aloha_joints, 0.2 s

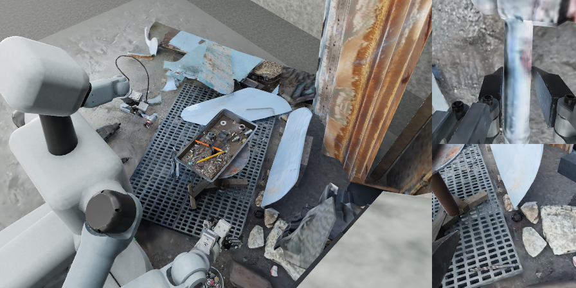R joints -121 70 70 136 28 -29 -29, 303 -329 364, 79 22 -57, 26 -97 -2, 101. L joints 42 -43 -4 -49 24 6 49, 491 554 57, 30 3 -95, -86 -43 -28, 25. Camera -64 -626 1466, 41 43 -80, 74 -67 2
[0.727, -0.753, -0.069, -0.850, 0.413, 0.108, 0.847, 0.25, -2.114, 1.213, 1.226, 2.366, 0.497, -0.498, -0.512, 1.00]

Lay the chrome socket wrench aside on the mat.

[0.701, -0.794, -0.055, -0.755, 0.434, 0.063, 0.812, 0.00, -2.114, 1.213, 1.226, 2.366, 0.497, -0.498, -0.512, 1.00]
